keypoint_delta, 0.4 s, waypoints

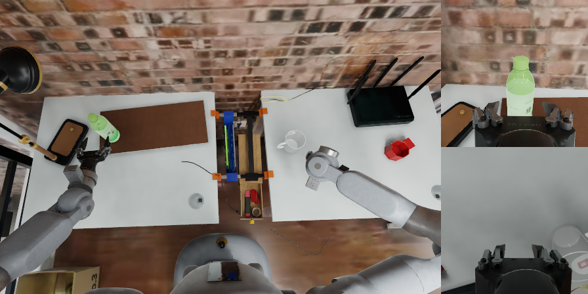R 396 1058 296, 28 89 34, -89 11 45, 50. L -477 983 357, -8 42 90, 100 0 9, 79. Camera 1148, 0 95 31, 100 0 0

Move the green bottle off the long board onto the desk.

R500500500505500498497501502 L500500502515500502484500498
